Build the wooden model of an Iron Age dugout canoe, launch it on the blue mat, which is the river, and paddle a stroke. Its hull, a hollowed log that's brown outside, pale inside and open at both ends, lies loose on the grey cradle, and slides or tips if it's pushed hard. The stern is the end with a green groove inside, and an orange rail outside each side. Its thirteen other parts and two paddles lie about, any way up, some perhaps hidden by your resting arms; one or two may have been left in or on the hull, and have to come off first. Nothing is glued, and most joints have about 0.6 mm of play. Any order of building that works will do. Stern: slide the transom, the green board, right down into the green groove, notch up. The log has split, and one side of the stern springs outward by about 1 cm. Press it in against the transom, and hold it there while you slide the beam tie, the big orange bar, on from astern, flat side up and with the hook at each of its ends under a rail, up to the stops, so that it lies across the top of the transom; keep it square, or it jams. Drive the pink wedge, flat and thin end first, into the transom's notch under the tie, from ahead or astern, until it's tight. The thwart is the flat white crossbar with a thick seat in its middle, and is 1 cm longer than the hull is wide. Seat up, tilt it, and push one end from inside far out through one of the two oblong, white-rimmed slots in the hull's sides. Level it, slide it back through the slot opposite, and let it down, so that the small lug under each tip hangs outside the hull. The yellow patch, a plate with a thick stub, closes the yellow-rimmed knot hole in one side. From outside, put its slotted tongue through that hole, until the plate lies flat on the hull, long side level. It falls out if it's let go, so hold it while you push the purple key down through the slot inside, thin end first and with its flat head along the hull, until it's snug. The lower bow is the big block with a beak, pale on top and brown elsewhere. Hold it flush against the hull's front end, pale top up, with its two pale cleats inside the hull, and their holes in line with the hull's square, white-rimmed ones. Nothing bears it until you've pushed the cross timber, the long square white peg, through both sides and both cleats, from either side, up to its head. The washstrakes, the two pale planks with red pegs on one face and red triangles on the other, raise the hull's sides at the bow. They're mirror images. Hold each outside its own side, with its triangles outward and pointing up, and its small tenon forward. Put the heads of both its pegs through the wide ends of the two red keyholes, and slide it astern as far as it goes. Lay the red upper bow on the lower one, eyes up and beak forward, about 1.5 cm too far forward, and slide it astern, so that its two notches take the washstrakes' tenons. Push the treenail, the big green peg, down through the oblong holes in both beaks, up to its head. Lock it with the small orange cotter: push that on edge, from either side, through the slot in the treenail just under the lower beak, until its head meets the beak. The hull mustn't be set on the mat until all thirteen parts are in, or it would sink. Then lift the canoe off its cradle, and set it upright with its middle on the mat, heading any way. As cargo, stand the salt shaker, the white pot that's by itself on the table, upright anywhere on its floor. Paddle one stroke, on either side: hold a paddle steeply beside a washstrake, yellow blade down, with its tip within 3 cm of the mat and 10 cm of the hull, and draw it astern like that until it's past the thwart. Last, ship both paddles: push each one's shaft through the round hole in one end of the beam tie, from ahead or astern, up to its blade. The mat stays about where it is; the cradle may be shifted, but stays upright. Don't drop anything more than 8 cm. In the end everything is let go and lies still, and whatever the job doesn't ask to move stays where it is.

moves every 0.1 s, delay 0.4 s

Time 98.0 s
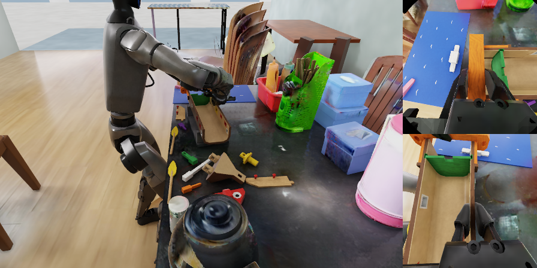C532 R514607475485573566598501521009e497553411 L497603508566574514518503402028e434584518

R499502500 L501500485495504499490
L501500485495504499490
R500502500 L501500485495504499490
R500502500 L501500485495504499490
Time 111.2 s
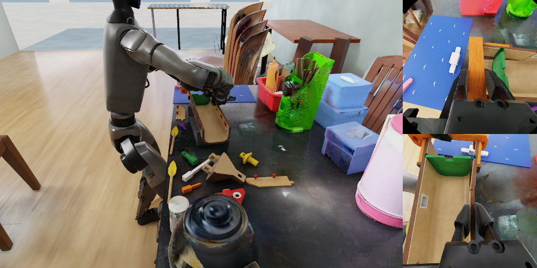C532 R515607475486573566598500520008e497553411 L497603508571568516521501402028e430584517

R499502500 L500498495
R498502500 L501498495
R498502500 L503499495
R498502501 L505499495
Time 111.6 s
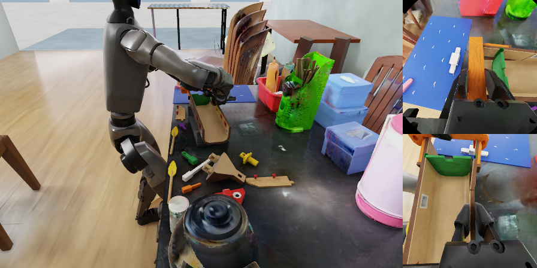C532 R515607475486573566598500520008e497553411 L497603508571568516521500402028e430584518

R498502500 L505499495
R498502500 L504499494
R498502501 L502499495
R498502500 L500500495
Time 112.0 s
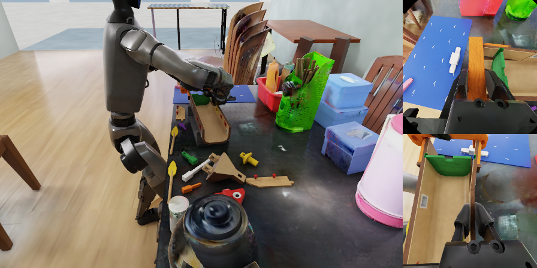C532 R515607475486573566598500520008e497553411 L497603508572568516521500402028e429584517

R498502500 L499500495
R498502500 L499500494
R498502500 L500499494
R498502500 L501499494
R498502500 L503500494
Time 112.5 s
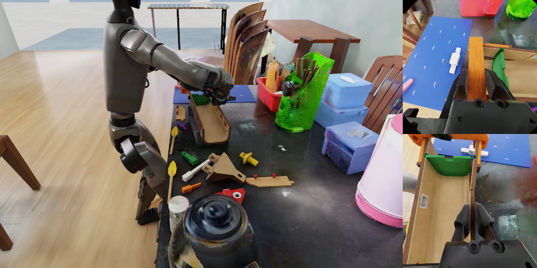C532 R515607475486573566598500520008e497553411 L497603508572568516521501402028e430584517

R498502501 L504500494
R498502500 L504500494
R498502500 L503500495
R498502500 L501500495
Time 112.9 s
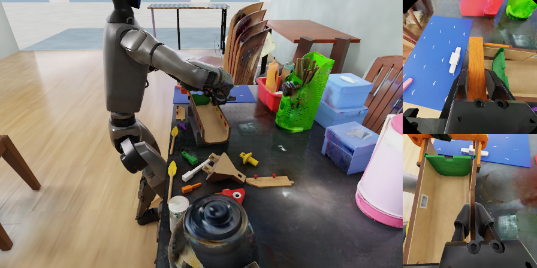C532 R515607475486573566598500520008e497553411 L497603508572568516522501402028e429584517

R498502500 L500500495
R498502500 L500501494
R498502500 L499501494
R498502500 L500501495
R498502500 L502501494
R498502500 L503501494
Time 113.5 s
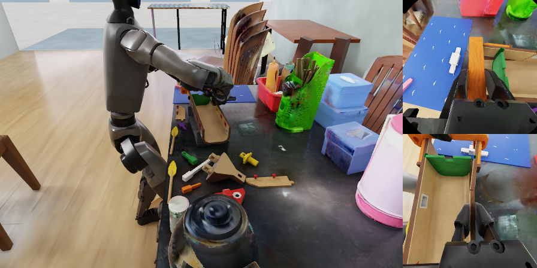C532 R515607475486573566598500520008e497553411 L497603508572568516522501402028e429584517

R498502500 L504502495
R498502500 L503502495
R498502500 L503502495
R498502500 L501500494
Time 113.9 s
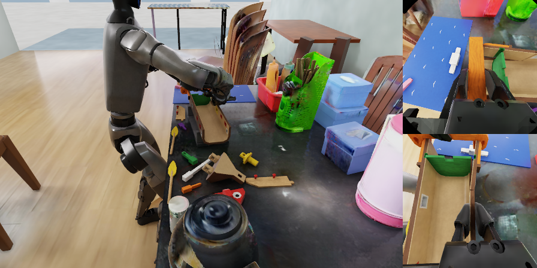C532 R515607475486573566598500520008e497553411 L497603508572567516522501402028e429584517

R498502500 L500498492
R498502500 L501499489498502499490
R498502501 L502499487497504498490
R498502500 L502498487497504498490
R498502500 L502499488496504498490
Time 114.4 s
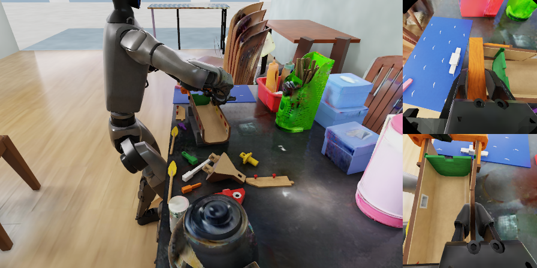C532 R515607475486573567598500520008e497553411 L498603508572567517522501402028e429584517

R498502501 L502499488496504499490
R498502500 L502499488496504499490
R498502500 L502499488496504499490
R498502500 L502499485496504499490
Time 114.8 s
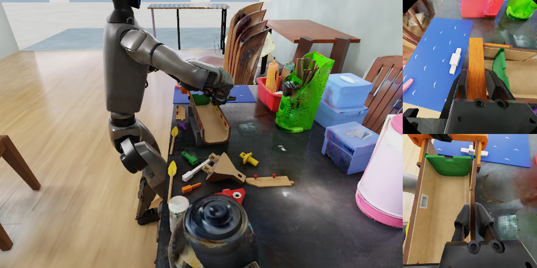C532 R515607475486573567598500520008e497553411 L498603508572567518522502402028e429584517

R498502500 L502499483495504499490
R498502500 L501499482495504499490
R498502500 L501499480495505499490
R498502500 L502499482495505499490
R498502500 L502499484495505499490
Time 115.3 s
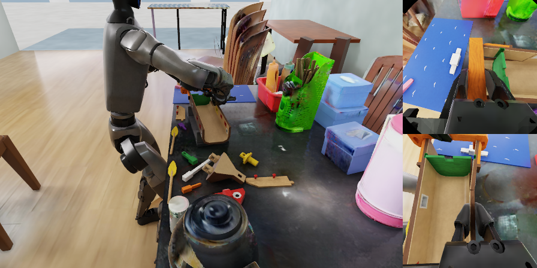C532 R515607475486573567598500520008e497553411 L498603508573566518522502403028e429584517

R498502500 L502499484495505499490
R498502500 L502499484495505499490
R498502501 L502499484495505499490
R498502501 L502499484495505499490
